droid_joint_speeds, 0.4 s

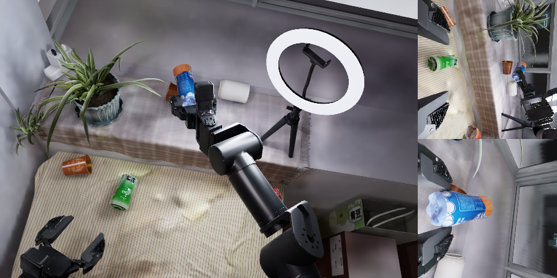R joints -71 -7 66 -50 -68 25 -19, 763 30 301, 83 31 -47, 35 -94 0, 66. L joints 54 23 18 -149 24 22 -11, 330 228 267, 87 -32 -38, -35 -94 0, 82. Camera 167 24 1144, 47 -8 -88, 11 -98 15

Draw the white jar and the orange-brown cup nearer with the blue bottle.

[0.12, -0.06, 0.03, -0.11, 0.02, -0.08, -0.05, 0.28, 0.00, 0.00, 0.00, 0.00, 0.00, 0.00, 0.00, 0.00]
